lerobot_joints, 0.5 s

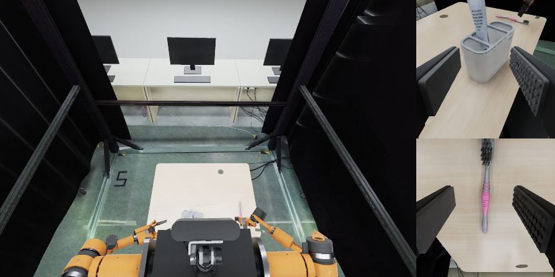R joints 119 -62 -148 -86 21 69 -126, 371 -284 52, 37 -3 -93, 5 100 -1, 57. L joints -56 -68 103 -108 -88 39 93, 293 217 184, 45 -80 -40, -87 -49 0, 48. Camera -82 11 1491, 63 -4 -77, -2 -100 3
{"right_j1.pos": 119.4, "right_j2.pos": -62.5, "right_j3.pos": -148.2, "right_j4.pos": -85.7, "right_j5.pos": 21.2, "right_j6.pos": 68.7, "right_j7.pos": -125.9, "right_grip.pos": 79, "left_j1.pos": -56.3, "left_j2.pos": -68.2, "left_j3.pos": 102.6, "left_j4.pos": -108.0, "left_j5.pos": -88.0, "left_j6.pos": 38.8, "left_j7.pos": 93.0, "left_grip.pos": 66}

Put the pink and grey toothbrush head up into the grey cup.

{"right_j1.pos": 119.3, "right_j2.pos": -64.7, "right_j3.pos": -146.9, "right_j4.pos": -78.9, "right_j5.pos": 21.0, "right_j6.pos": 64.7, "right_j7.pos": -128.4, "right_grip.pos": 64, "left_j1.pos": -56.8, "left_j2.pos": -68.1, "left_j3.pos": 102.6, "left_j4.pos": -107.8, "left_j5.pos": -88.2, "left_j6.pos": 39.0, "left_j7.pos": 92.9, "left_grip.pos": 67}
